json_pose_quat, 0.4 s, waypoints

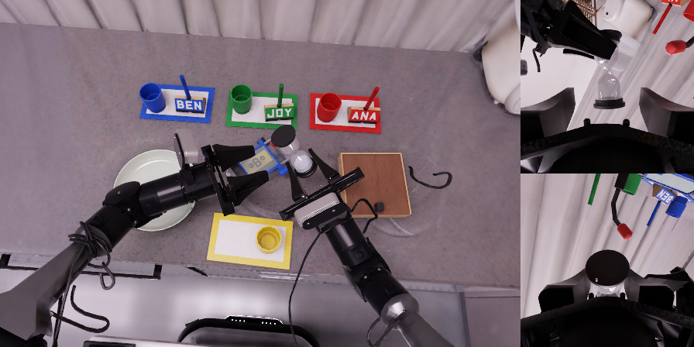R 395 -95 190, 87 49 2, -46 82 -34, 41. L 375 -7 215, 40 -92 -1, 82 37 -43, 67. Camera 152 -26 762, 35 1 -94, 5 -100 1
{"right": {"position": [0.395, -0.095, 0.190], "rotation": [0.713, -0.293, 0.635, 0.059], "gripper": 0.041}, "left": {"position": [0.375, -0.007, 0.215], "rotation": [0.488, 0.249, 0.667, -0.505], "gripper": 0.067}}

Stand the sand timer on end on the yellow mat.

{"right": {"position": [0.397, -0.088, 0.178], "rotation": [0.715, -0.304, 0.627, 0.065], "gripper": 0.000}, "left": {"position": [0.383, -0.011, 0.238], "rotation": [0.497, 0.251, 0.640, -0.530], "gripper": 0.068}}
